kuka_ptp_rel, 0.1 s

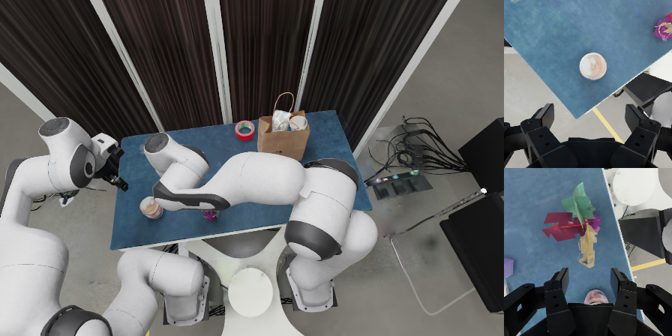R joints 30 1 27 -123 0 123 118, 290 204 268, 0 0 -100, -96 27 0, 50. L joints -17 -48 37 -145 27 102 -5, 307 427 350, 0 1 -100, -59 -81 0, 82. Camera -133 -22 1202, 47 -3 -88, -9 -100 -2

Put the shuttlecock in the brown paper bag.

R: PTP_REL {A1 -0.04, A2 0.67, A3 -0.05, A4 -1.09, A5 -0.31, A6 1.68, A7 -0.18}
R: GRIP(50.1)
L: GRIP(82.3)
